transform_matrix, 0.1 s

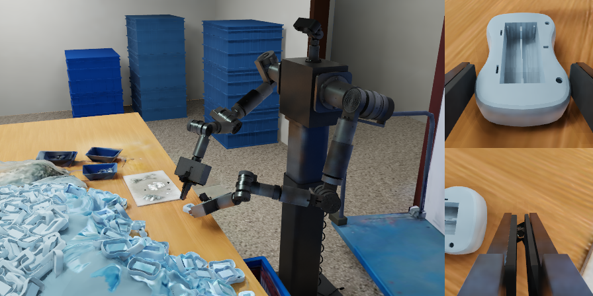R 615 51 42, 46 26 -85, 47 -88 -2, 4. L 584 144 21, 33 -80 -51, -92 -38 0, 51. Camera 1038 1672 867, -33 -88 -34, -94 35 0
right matrix: 0.754 0.471 0.457 0.615 0.393 -0.882 0.260 0.051 0.526 -0.017 -0.850 0.042; gripper: 0.004
left matrix: 0.196 -0.923 0.331 0.584 -0.466 -0.384 -0.797 0.144 0.863 0.002 -0.505 0.021; gripper: 0.051

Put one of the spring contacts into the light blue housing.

right matrix: 0.651 0.604 0.460 0.594 0.494 -0.797 0.349 0.119 0.577 0.000 -0.817 0.048; gripper: 0.000
left matrix: 0.195 -0.924 0.330 0.584 -0.466 -0.383 -0.798 0.144 0.863 0.001 -0.505 0.021; gripper: 0.036
